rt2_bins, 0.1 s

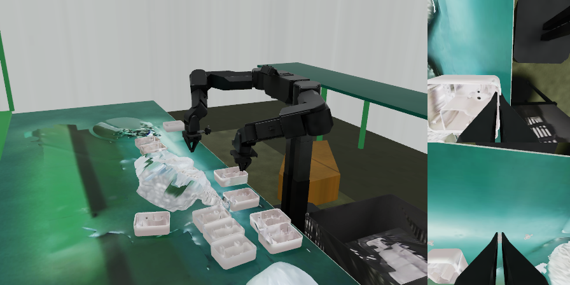R 462 -87 52, 1 0 -100, -13 99 0, 6. L 356 293 80, 0 -17 -99, -100 0 0, 2. Camera 998 1680 765, -33 -88 -34, -94 35 0

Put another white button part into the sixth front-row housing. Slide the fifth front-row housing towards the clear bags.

0 128 128 128 128 128 128 255 128 128 128 128 128 128 255
